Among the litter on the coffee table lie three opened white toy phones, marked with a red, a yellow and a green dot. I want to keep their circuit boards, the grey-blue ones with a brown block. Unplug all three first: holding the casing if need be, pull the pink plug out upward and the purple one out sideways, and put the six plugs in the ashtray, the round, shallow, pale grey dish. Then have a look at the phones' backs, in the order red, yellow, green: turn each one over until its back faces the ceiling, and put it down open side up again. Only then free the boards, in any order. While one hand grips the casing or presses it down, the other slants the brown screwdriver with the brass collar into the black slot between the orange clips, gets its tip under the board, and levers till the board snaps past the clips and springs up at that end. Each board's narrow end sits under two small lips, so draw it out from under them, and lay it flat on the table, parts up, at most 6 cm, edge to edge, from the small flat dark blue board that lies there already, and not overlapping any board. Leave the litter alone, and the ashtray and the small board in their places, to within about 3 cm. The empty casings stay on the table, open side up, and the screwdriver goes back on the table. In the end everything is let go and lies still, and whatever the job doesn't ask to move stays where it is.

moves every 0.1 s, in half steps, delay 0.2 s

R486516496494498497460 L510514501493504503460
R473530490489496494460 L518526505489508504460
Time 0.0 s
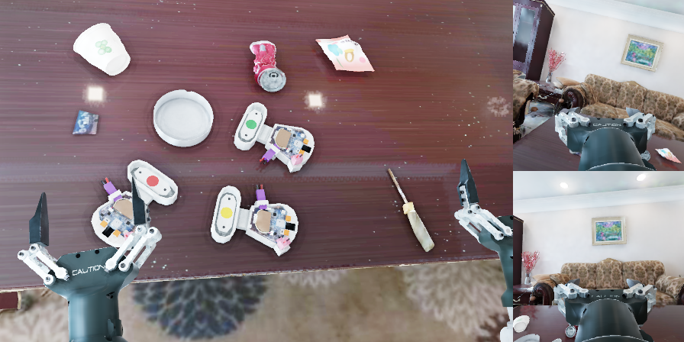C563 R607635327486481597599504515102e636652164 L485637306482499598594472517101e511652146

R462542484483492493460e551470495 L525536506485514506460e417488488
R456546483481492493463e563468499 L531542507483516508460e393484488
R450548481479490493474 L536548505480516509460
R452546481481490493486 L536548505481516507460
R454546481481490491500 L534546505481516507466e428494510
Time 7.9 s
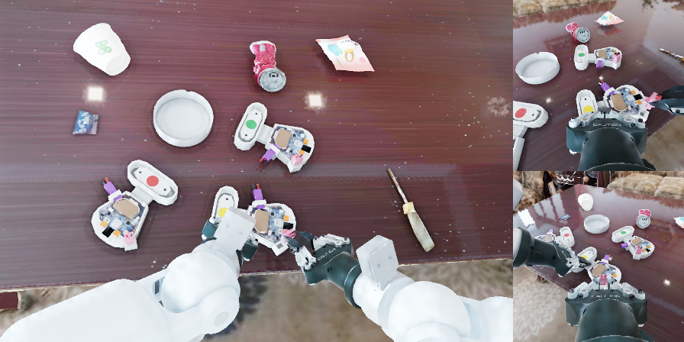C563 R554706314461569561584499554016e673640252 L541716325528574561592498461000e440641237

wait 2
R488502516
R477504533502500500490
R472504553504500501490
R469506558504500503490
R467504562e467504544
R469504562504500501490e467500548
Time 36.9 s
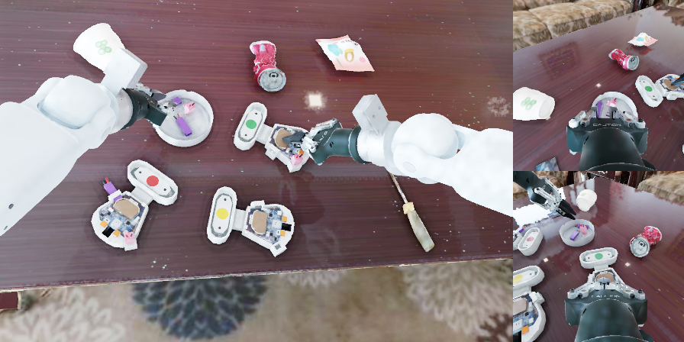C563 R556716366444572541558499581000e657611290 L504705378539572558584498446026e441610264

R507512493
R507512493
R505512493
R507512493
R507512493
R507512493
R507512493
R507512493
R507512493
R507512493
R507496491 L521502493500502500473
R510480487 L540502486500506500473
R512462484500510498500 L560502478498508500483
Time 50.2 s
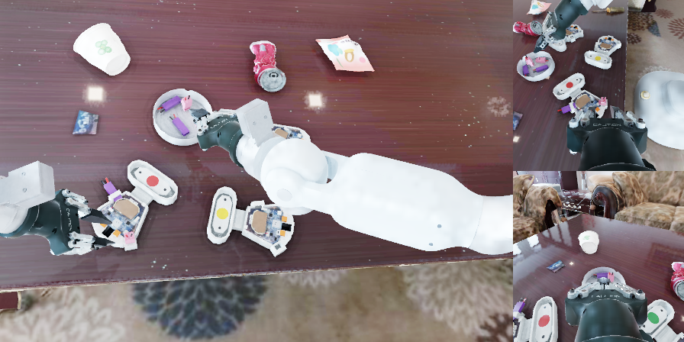C563 R508706369450555567580499560000e629633293 L484703308555582515529498404034e422595227

R491506426498486500500
R490502428500486500500e527516482
R489504426500486500500e525518479
R489506426498486500500
R488504428498486500500
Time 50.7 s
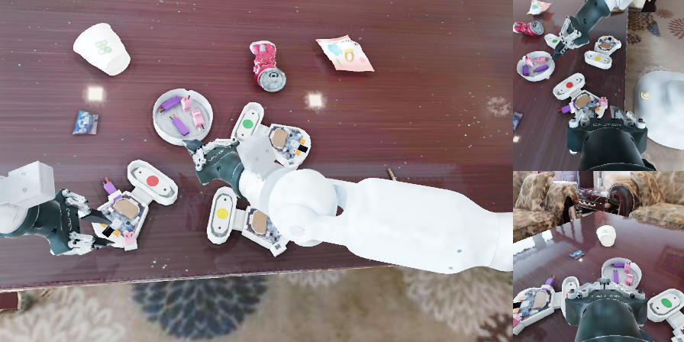C563 R506707352444556561573499569000e635634290 L484703308555582515529498404034e422595227

R486506427498486500500
R488510432498486500500
R491508454500490500500e508512487
R493508465500494500500e506516489 L502500500
R491508464498494500500
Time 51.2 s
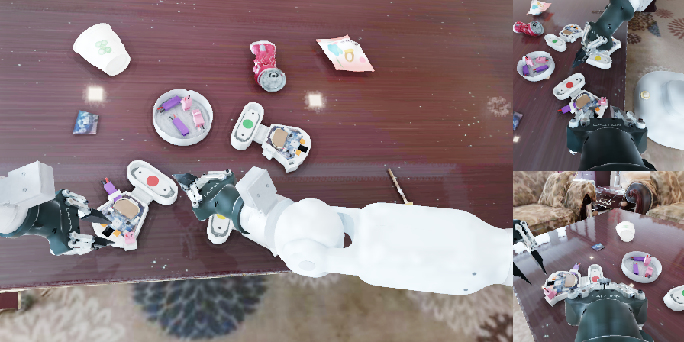C563 R503708337437556554565499576000e638636288 L484703308555582515529498404034e422595227

R491506466498494500500
R492506473500494500500
R495508479
R494508483
R494506483500496500500
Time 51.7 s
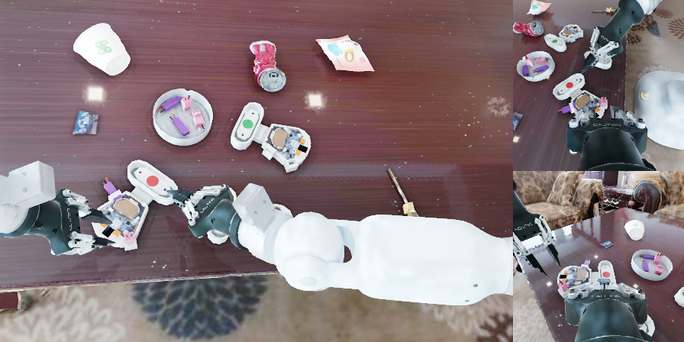C563 R501708330435557551562499579000e639637287 L484703308555582515529498404034e422595228

R493504481
R492504483500496500500
R492504485
R494504489
R497502493
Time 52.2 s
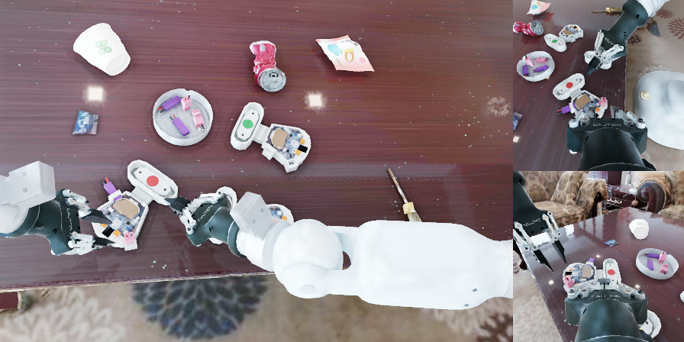C563 R500710327434557550560499580000e638638287 L484703308555582515529498404034e422595228

R501502496
R501502496
hold
hold
hold
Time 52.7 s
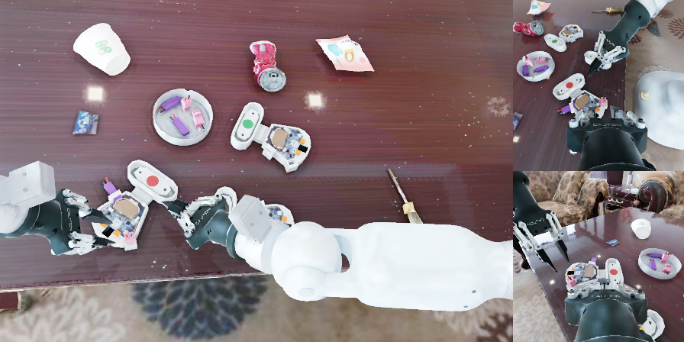C563 R500710326434557549559499580000e637638287 L484703308555582515529498404034e422595228

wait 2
R487508508 L508508501
R471516518 L516516504
R460524526 L524526501
R457528534500498500500 L526530502
R467530530 L520530501
R482532524 L512526500498498500500
R497530510 L506520499
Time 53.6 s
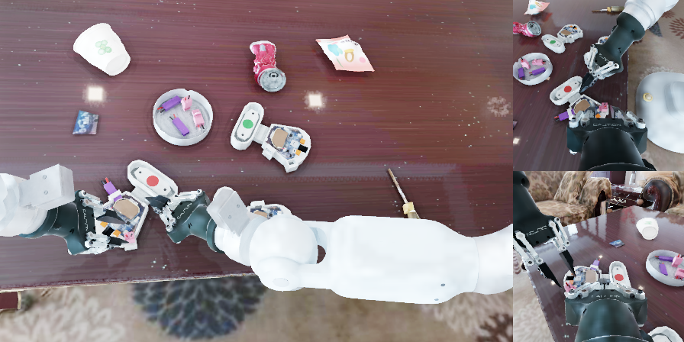C563 R491715331433556548558500581000e630641288 L490708310555582515529499404034e423597232

R504528499 L505518497
R506516499e502514488 L500512498
R502506500e501512490 L499510496
R504506501 L498506498500500500465
R504506501 L499504496500500500465
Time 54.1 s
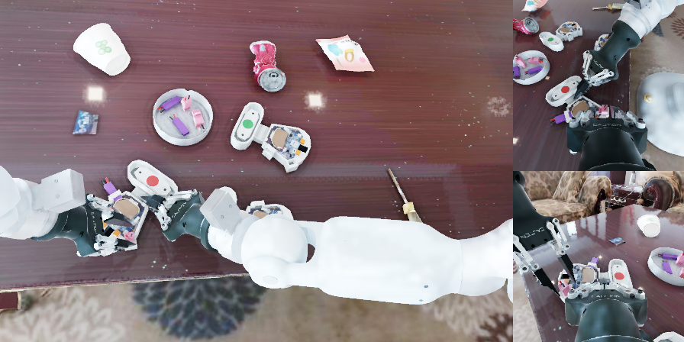C563 R490719332433556549558499581000e627643287 L492711310555582516530499404034e424598234

R504506501 L497504495500500500476
R502506500 L496504497498500500488
R502506500 L498502498498500500488
R502506500 L498502498500500502488
R502504500 L498492498
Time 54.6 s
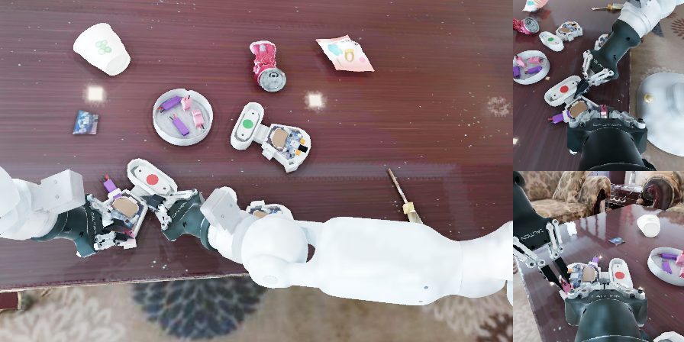C563 R490719332433556549558499581000e627643287 L492711310555582516530498404012e423598234

R502504500 L498480498
R504504501 L500470498
R504504501 L502470500
R504504501 L502474500
R504504501 L501480504
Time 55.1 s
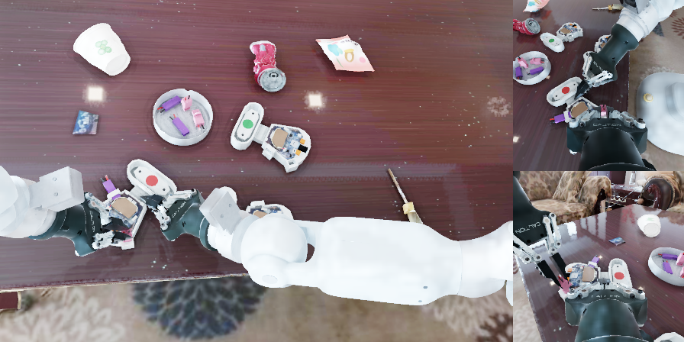C563 R490719332433556548558500581000e627643287 L491708309554583516530498405012e423597233

R504504501 L503482505
R504504501 L502482502
R504504501 L501478504
R502504500 L501478504
R502502500 L501480504
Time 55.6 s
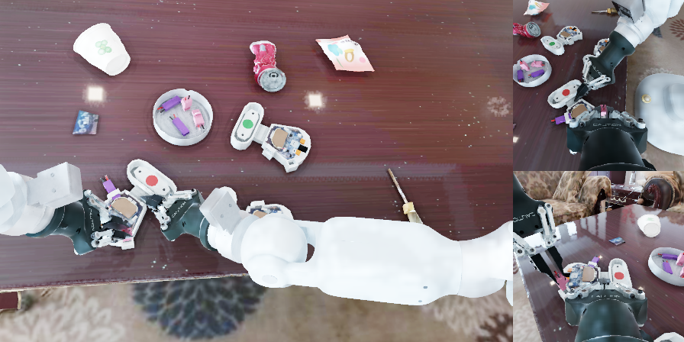C563 R490719332433556548558500581000e627643287 L491704309554583515530498405012e422596231

R502502500 L501486504
R502504500 L501492504
R504504501 L501494504
R504502501 L501494504
R502502500 L502496502e499508494
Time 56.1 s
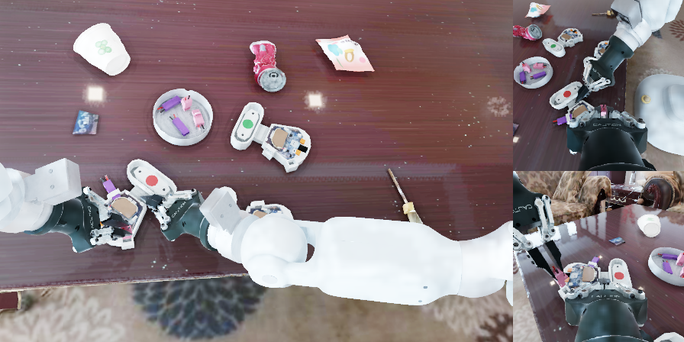C563 R490719332433556548558500581000e627643287 L491702309554583515530498404012e422595230

R502504500 Le499508494
R502504500
R502502500
R502502500
R502504500
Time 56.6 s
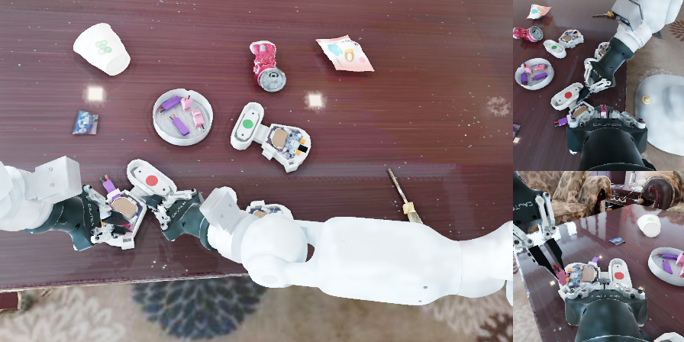C563 R490719332433556548558500581000e627643287 L492702310554582516530499404012e422596229

R502504500
R502502500
R504502501
R502504500 L505496521501498496490
R502504500 L510492542501496494490
R502502500 L513488563503496492490
R502502500 L512488568505496491490
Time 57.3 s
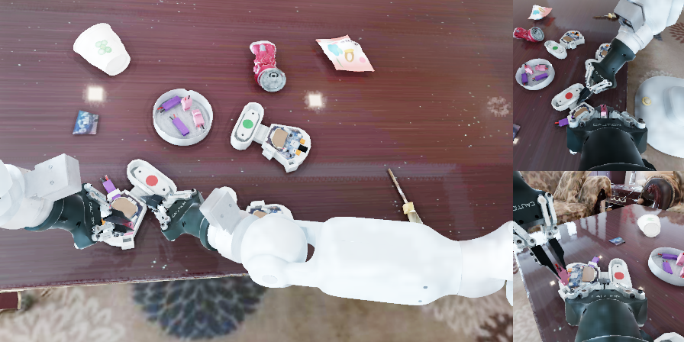C563 R490719332433556548558500581000e627643287 L492701312556581516530498405012e423597231

R502504500 L510490572503494492490
R502504500 L510492572503494492490
R502502500 L514490573505496491490
R502502500 L512492570503496490490e519528537
R502504500 L512492572503494492490e521530537
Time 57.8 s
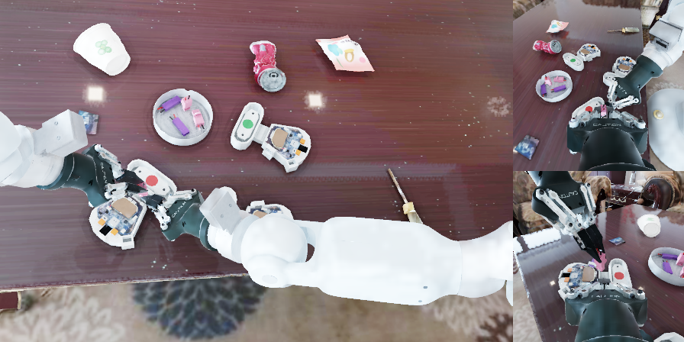C563 R490719332433556548558500581000e627643287 L496698329561576521534498406012e426599242

R502504500 L511492576505492493490
R502502500 L511494574503494490490
R502502500 L512498572503496490490
R502504500 L509500576503494492490
R502504500 L509504574503494492490
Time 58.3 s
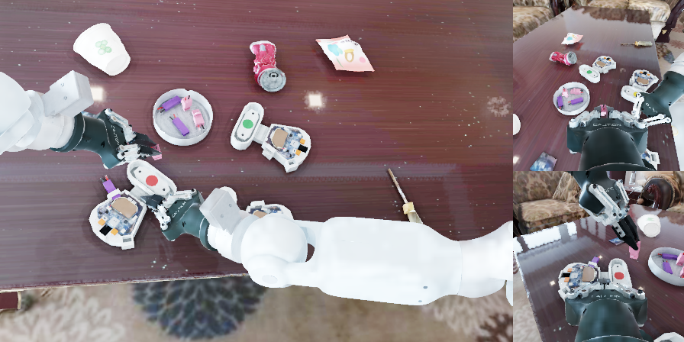C563 R490719332433556548558500581000e627643287 L500696348567569526538498407013e433606253

R502502500 L512508572505494493490
R502502500 L512514570505494493490e545542541
R502504500 L513522567503494490490e550548542
R502504500 L513530567503492490490
R502502500 L508542554503492492490
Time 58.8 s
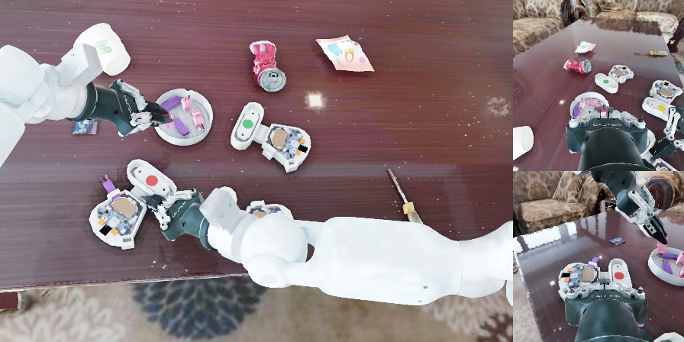C563 R490719332433556548558500581000e627643287 L505699365571563531541498409013e443614264

R502502500 L506546539503494492490
R502504500 L499534522
R502504500 L496522514
R502502500 L500518512503496496490
R504502501 L505516505501498496515
